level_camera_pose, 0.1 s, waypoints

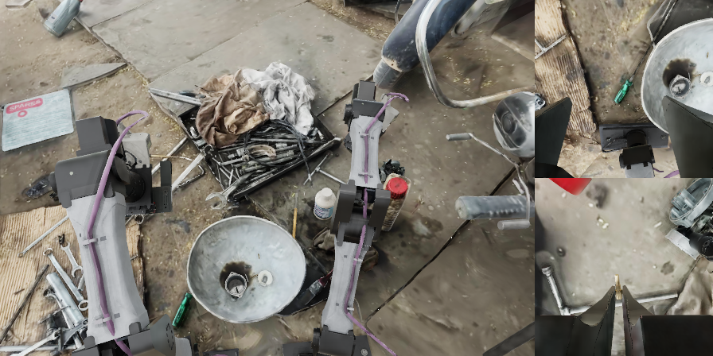R 254 763 615, 36 87 34, 68 1 -73, 7. L -265 599 345, -3 89 46, 100 -1 7, 87. Camera 852, -2 82 57, 100 2 0
R564691404536587534568501427007 L434650336497589546600499507087

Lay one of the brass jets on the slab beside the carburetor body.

R567701404538588530564499423003
